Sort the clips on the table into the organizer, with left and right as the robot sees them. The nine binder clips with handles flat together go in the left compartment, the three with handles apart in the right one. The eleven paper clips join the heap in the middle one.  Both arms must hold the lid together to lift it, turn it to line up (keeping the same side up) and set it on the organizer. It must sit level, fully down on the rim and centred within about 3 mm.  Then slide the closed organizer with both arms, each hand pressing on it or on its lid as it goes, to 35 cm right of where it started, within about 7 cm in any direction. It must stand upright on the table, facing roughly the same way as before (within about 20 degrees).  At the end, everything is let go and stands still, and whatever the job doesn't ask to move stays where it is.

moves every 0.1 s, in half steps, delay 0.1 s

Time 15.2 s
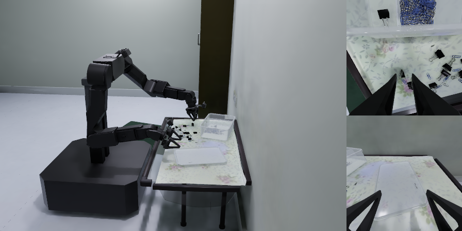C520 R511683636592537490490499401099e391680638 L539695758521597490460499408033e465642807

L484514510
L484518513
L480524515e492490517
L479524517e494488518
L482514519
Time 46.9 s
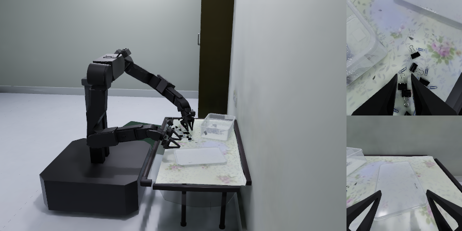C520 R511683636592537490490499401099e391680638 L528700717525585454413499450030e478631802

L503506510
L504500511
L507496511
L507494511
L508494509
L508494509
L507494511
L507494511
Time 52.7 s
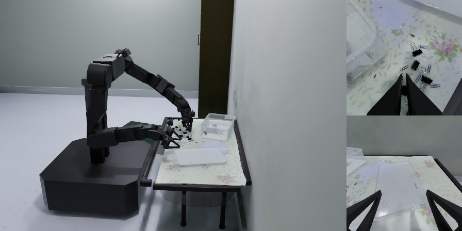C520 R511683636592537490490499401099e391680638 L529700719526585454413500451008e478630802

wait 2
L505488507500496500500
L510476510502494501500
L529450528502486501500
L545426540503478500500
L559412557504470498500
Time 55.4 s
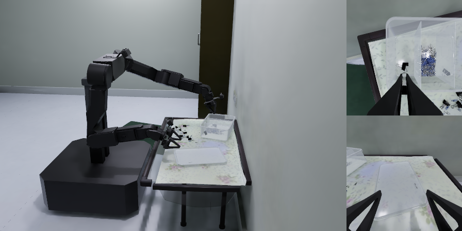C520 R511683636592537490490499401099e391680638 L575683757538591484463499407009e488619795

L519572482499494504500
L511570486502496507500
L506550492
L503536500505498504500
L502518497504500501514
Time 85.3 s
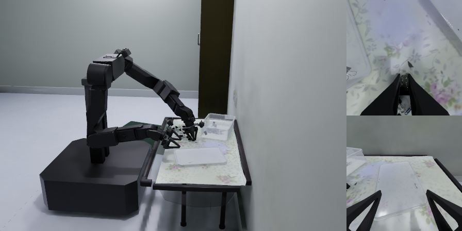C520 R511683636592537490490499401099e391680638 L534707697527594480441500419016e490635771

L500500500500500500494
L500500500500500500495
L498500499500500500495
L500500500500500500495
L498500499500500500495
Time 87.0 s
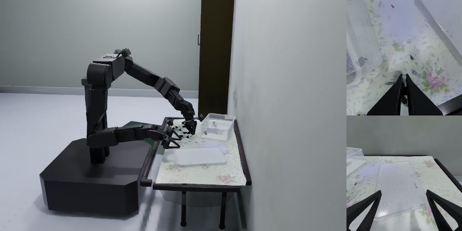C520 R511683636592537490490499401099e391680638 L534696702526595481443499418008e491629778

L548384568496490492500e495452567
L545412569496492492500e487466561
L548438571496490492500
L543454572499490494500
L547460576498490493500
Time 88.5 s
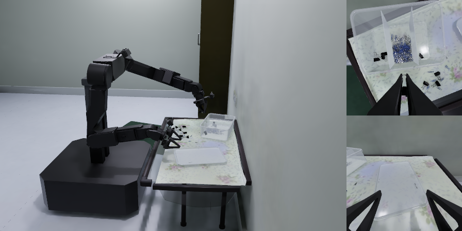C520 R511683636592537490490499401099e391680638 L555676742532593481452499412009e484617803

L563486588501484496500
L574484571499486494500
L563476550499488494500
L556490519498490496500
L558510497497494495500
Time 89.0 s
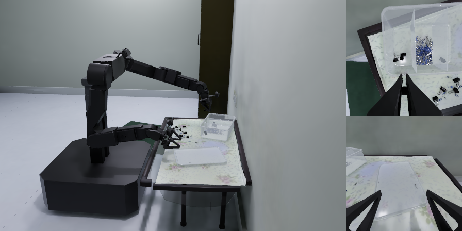C520 R511683636592537490490499401099e391680638 L566679758534593486459501409009e484615803

L556532493498492496500
L546538503500490497500
L531526512501492498500
L523524516503494500500
L523522510
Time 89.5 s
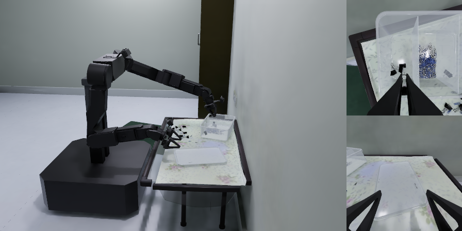C520 R511683636592537490490499401099e391680638 L575688754536592484462499407009e490618792

L521522506501494498500e508514471
L518514504e506510477
L512512501496494499500
L511512509
L508514506
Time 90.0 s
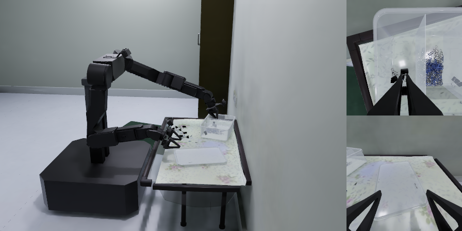C520 R511683636592537490490499401099e391680638 L578693754538592485463500407009e492620786

L508512503
L508508503
L508504506
L509500505
L509498505500498500514
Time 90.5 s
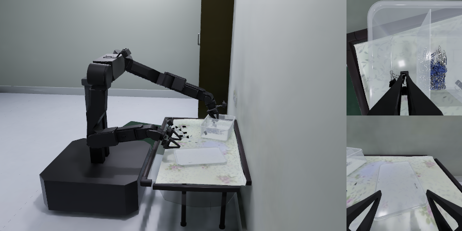C520 R511683636592537490490499401099e391680638 L579696754537592485464499407009e493621783

L508498503500498500508
L509492505
L509490505
L509488505
L509488502
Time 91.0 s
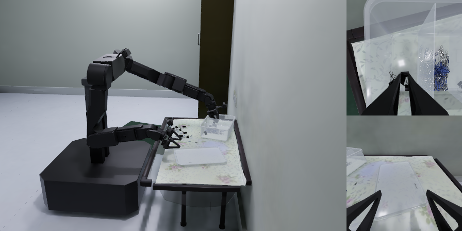C520 R511683636592537490490499401099e391680638 L579698754536592485465499406017e493621781

L509488502
L509488502
L506490502
L506490502
L506490499
L507490501
L504492501
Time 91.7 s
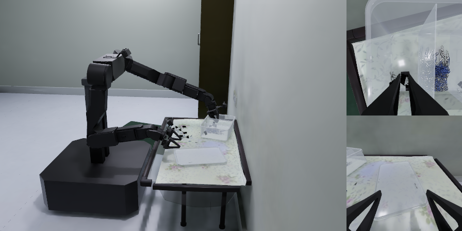C520 R511683636592537490490499401099e391680638 L579698754536592485465499406017e493621781

L502496501
hold
L499502504
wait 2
L495492503
L491484505
L481460505498498499500
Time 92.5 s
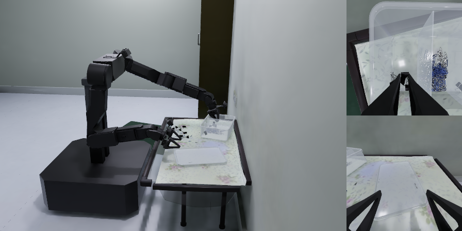C520 R511683636592537490490499401099e391680638 L580696753537592486465500406017e493620783

L471442520500492500500
L452434513497488500500
L434442496496486502500
L420470465496492502512
L419492454496494502512
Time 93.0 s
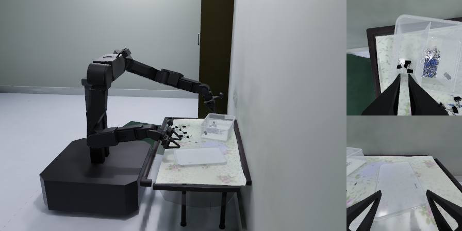C520 R511683636592537490490499401099e391680638 L571680758539592494480502402019e487619797

L425506453496496505506
L437508450498494503500
L448504446499492502500e493536487
L448508431499494504500e498538473
L461514436493498505500
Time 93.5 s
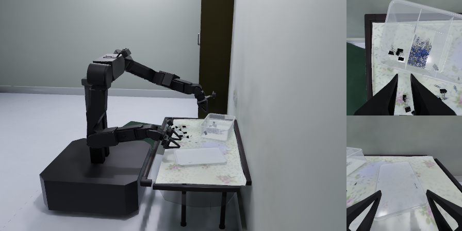C520 R511683636592537490490499401099e391680638 L558678750538592499491502400027e483623800

L465510429495500503500
L460510438498490506500
L452514422498494506500
L459518429499500504500
L460516435499498504500
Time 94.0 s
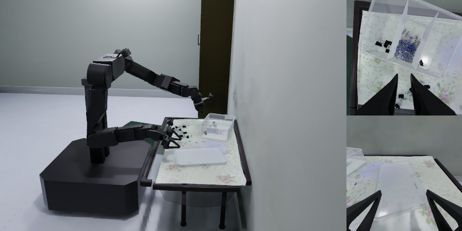C520 R511683636592537490490499401099e391680638 L551678735537593500500500400027e486627792

L456518440501492506500
L449516419498494506500
L461512431
L466518440500498503500
L464524446500490503500e512508446
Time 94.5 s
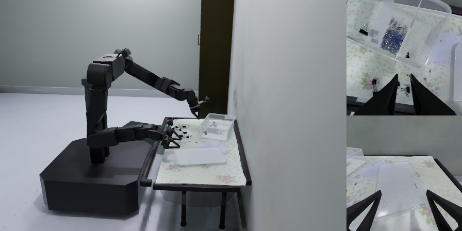C520 R511683636592537490490499401099e391680638 L543679722535594502508499400027e489630781

L456530424498492506500e513512432
L468520447
L479528458500496503500
L476546463503488502500
L464562449502486507500
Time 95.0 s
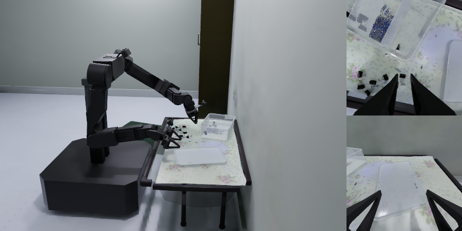C520 R511683636592537490490499401099e391680638 L537683711534594504517499401027e491633769

L460556451501494508500
L468550467501494506500
L481544480500492503500
L475550480499492507500
L472542470499494507500
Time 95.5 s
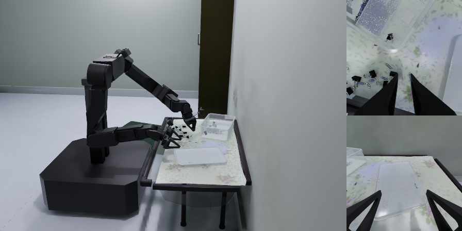C520 R511683636592537490490499401099e391680638 L532693702532594508524500403027e488640759

L479532475499494504500
L484528485499494504500e475534477
L482530491499496504500e475534483
L476536489498496509500
L482528491499498507500
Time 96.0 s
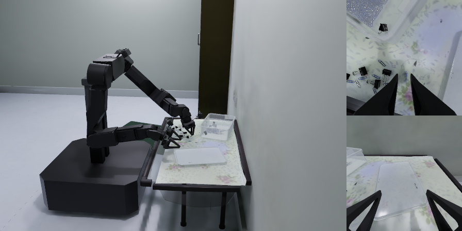C520 R511683636592537490490499401099e391680638 L530697698532594509528500404027e484646753

L486522489
L484526488499496504500e477528484
L482526491e476528486
L476526491495498509500
L485516496
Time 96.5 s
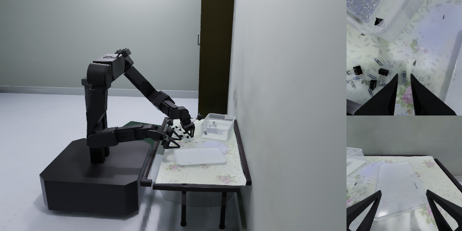C520 R511683636592537490490499401099e391680638 L530700697532594510529500404027e482649750

L488510499
L488512499
L488512499
L488510499
L494506498
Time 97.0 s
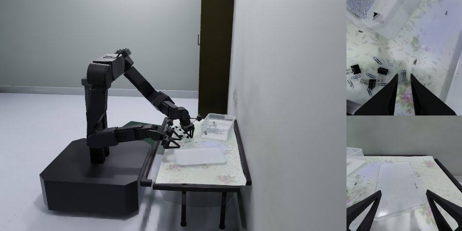C520 R511683636592537490490499401099e391680638 L529701696530595509529500404027e481650750

hold
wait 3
L497512498
L497520498
L493526499
L496522502
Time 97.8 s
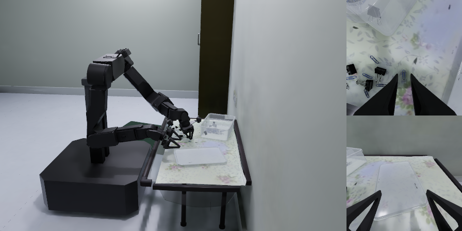C520 R511683636592537490490499401099e391680638 L528704696530595508529499404027e479652750

L500516500
L500510500502498501500e484516488
L498506499e487512490
L496508499
L502500504
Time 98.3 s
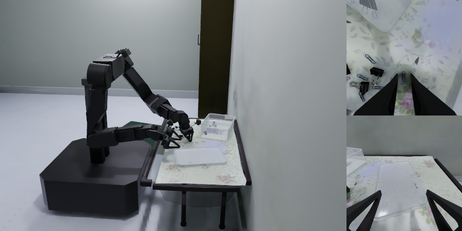C520 R511683636592537490490499401099e391680638 L527707695528596508530500405027e476655748

L503498505
L505504504
L505510504
L500514503
L496510499500498500495
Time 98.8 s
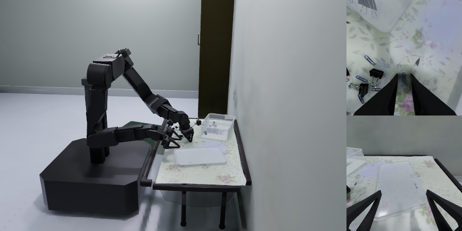C520 R511683636592537490490499401099e391680638 L528707696529595509530500405027e476655748

L493510502502500501495
L492510501500500503494
L492510501500500503494
L493510499500500503494
L493510499502502501494
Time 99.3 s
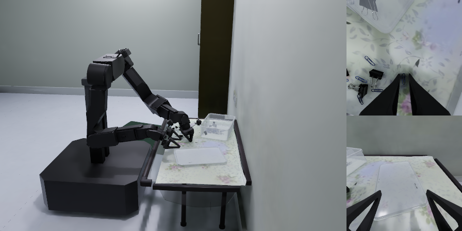C520 R511683636592537490490499401099e391680638 L528707696530595509531499405018e475656748

L492510501502502501494
L492508501500500503494e491508498
L492506501500500503495
L493508499500500503495
L494506501500500503495
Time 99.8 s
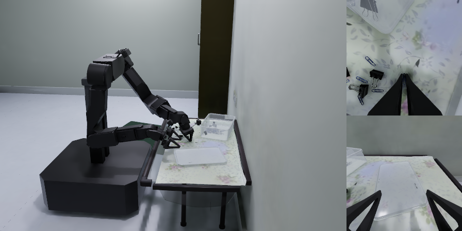C520 R511683636592537490490499401099e391680638 L528707696531595510530500405007e475656748

L494506501499500502495
L494506501499500502495
L494506501500500503495
L493506499500500503507
L494506501
L494506501
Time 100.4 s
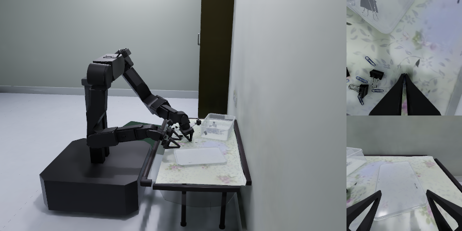C520 R511683636592537490490499401099e391680638 L528707696531595509530500405005e475656748

L494506501
L494506501
L494506501
L494506501
L494506501
L498494503
L498482506500502503500
L513450523500512503500
L536420544500520500500
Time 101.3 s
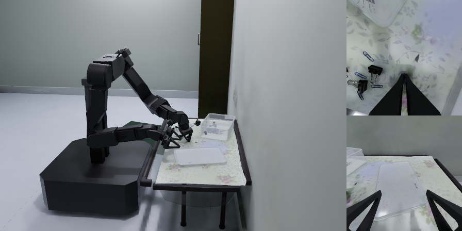C520 R511683636592537490490499401099e391680638 L524707694525597507528500404005e476655749

L573392575501524496500
L576380578498530499500
L569388577498532499500
L564400581498530499500
L559426577500524500500e530414585
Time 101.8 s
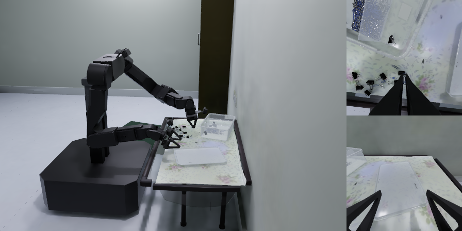C520 R511683636592537490490499401099e391680638 L535688710519598501501501400006e486641769

L561444574498516499500e525418571
L563452578505518494500
L537472553504508498500
L541482555503504500500
L552480557502514501500e514440531
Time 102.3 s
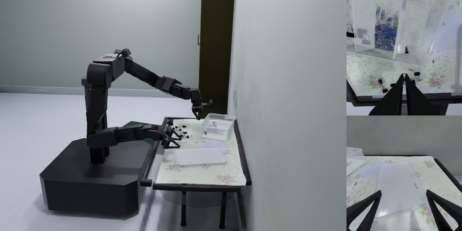C520 R511683636592537490490499401099e391680638 L543682723515599497482499402006e490628783

L568474579503510500500e516428535
L587470587510510497500
L584484561506512502500
L563490542506504499500
L552504518503500500500
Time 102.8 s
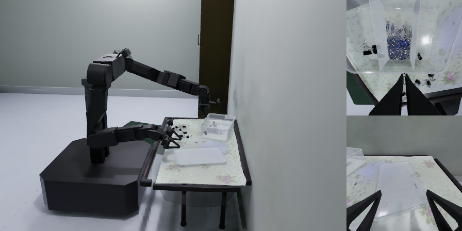C520 R511683636592537490490499401099e391680638 L557681736509599496468499405006e493619785

L550518501500508500500e526474451
L541538499e522486446
L533544513508498496500
L517528514
L509528507
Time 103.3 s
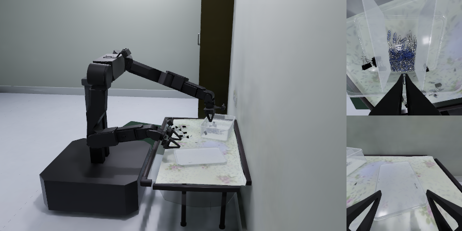C520 R511683636592537490490499401099e391680638 L565690736509599495464498407006e496618776

L508538503
L503536502
L500522503
L506506505501498498514
L508500503501498498507
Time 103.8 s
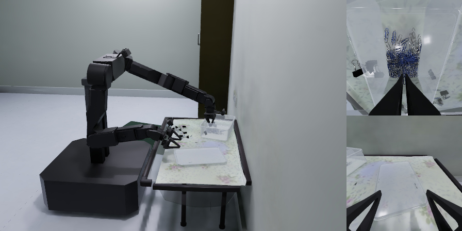C520 R511683636592537490490499401099e391680638 L565698736509600495464498407008e496620771

L503488500
L502476497
L500446497
L501420498
L493406512497500490500
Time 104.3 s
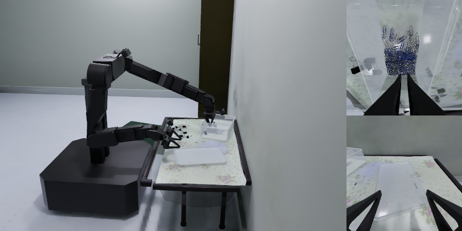C520 R511683636592537490490499401099e391680638 L563696735506600496465499406013e496620773

L486396514497498485500
L462420506493498479518
L447446496493496477518
L429472493492498481510
L420498495494498485500
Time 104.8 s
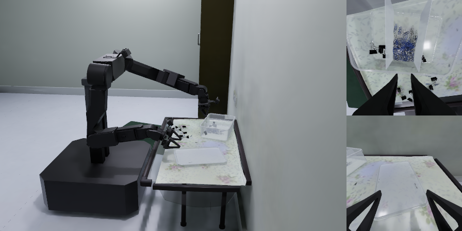C520 R511683636592537490490499401099e391680638 L554681738518598495473501404029e490618791

L423498500494496482500
L426494500492494481500
L449492500494498488500
L452500500497498488500
L451504507498492480500
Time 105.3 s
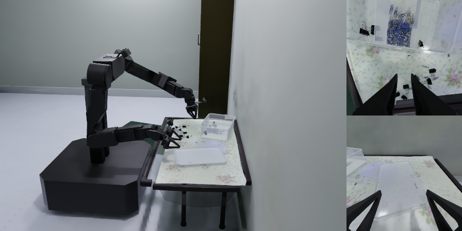C520 R511683636592537490490499401099e391680638 L538684738531595493479500402030e481626801

L425520507495492483500
L445516508497496490500
L450510502496498489500
L454504510496490479500
L427524511497490485500
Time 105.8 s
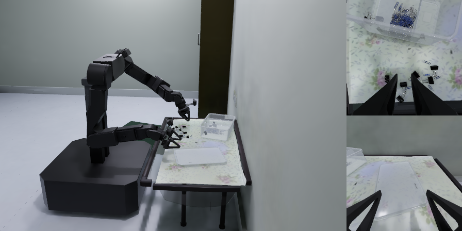C520 R511683636592537490490499401099e391680638 L526689739546589494488500401030e473634805

L443522508499496492500
L459512503499498492500
L470506509500494487500
L458518505499496494500
L465516503499496494500
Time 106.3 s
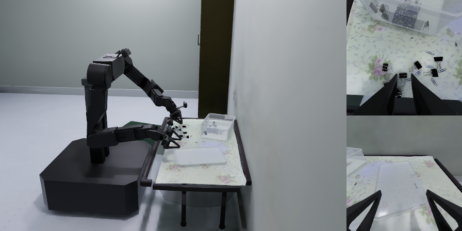C520 R511683636592537490490499401099e391680638 L514695740554584497495500400030e464643806

L477504500499498492500e472524500
L480502499e473520502
L485502496
L498494493497498498500
L501492493498496493500
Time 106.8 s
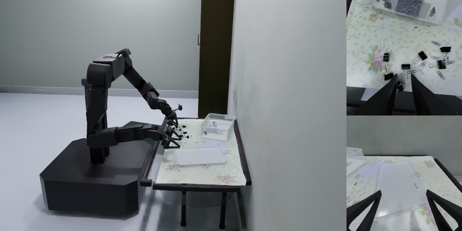C520 R511683636592537490490499401099e391680638 L508699742556583499497502400030e458648807

L493500492497498495500
L489506494
L494502498498498496500
L500494497e488510499
L502492494e491508498
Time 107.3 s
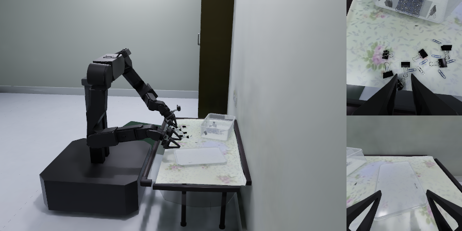C520 R511683636592537490490499401099e391680638 L506701742559581500498501400030e456651806

L504494495
L505490497
L505490497
L505490497
L507492498
L506494499
L504494498
L504496498
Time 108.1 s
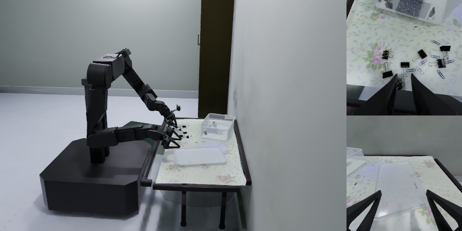C520 R511683636592537490490499401099e391680638 L506700742560580500499500400030e454652806

L501496498
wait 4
L508502496500500500495
L515506494500500500495
L515512494
L513516500
L505520504
L499524504
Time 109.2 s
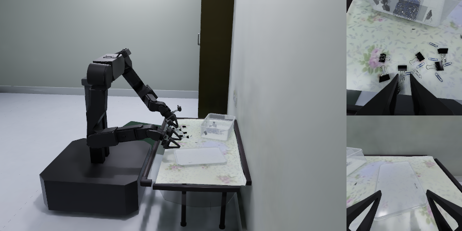C520 R511683636592537490490499401099e391680638 L509701740561579499498500400025e454653805

L495526503
L491530505
L489530504e480516497
L492522504e482514496
L492516504
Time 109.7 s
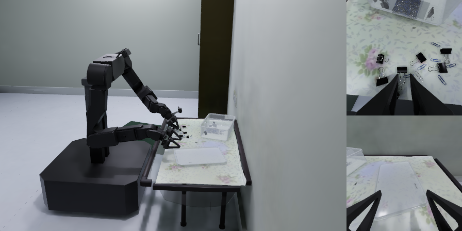C520 R511683636592537490490499401099e391680638 L509704740561579498498499400025e453654804

L495510503
L495510503
L495510503
L495510503
L496508502
L496506502
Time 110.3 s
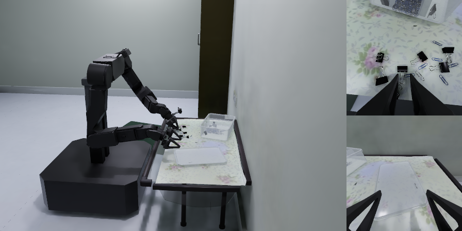C520 R511683636592537490490499401099e391680638 L509705740561579499498500400025e452655804

L496506502
L496506502
L496506502
L496506502
L492510504
L488514506
L491518505
L491520505
L491520505501498506495
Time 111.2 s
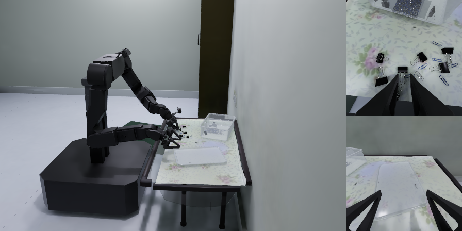C520 R511683636592537490490499401099e391680638 L510705740563578498498499400025e451656804

L489520507502498507495
L488520506502500507493
L487518500502502507493
L484518500502502507493
L486518499501502506494
